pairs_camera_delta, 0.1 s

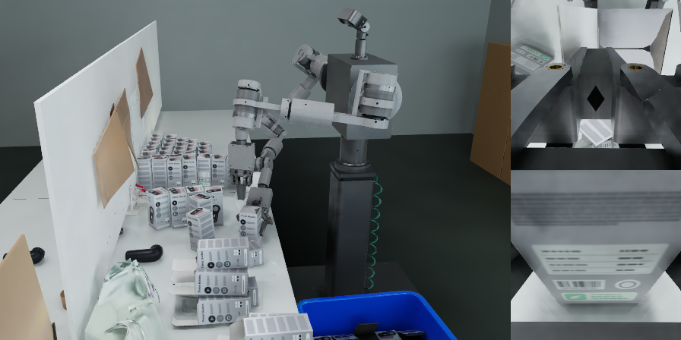R -17 244 1908, -21 78 -59, -97 -8 24, 69. L -52 95 1853, -1 94 34, 97 10 -24, 0. Camera 935, 0 -94 -34

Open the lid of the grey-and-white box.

R: grip=-4 | L: position x=-4 y=+0 z=+2 rotation rx=+0.1 ry=+0.0 rz=-0.5
